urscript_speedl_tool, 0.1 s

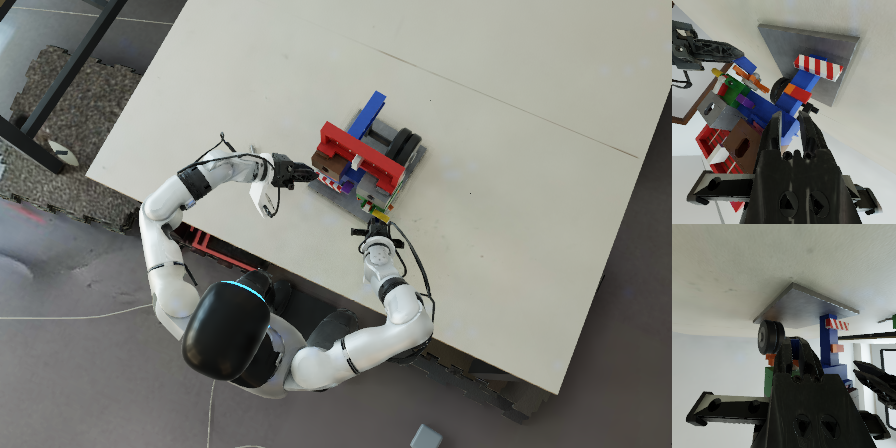R 91 1315 322, 3 67 74, -100 -1 5, 10. L -52 1267 414, 83 55 12, -48 59 65, 22. Camera 1398, 0 97 23, 100 0 0

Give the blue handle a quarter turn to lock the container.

speedl(in_tool([0.004, -0.027, 0.004, -0.38, 0.00, -0.34]), a=5) # right
rq_move(255) # right
speedl(in_tool([0.000, 0.000, 0.000, 0.00, 0.00, 0.00]), a=5) # left
rq_move(187) # left
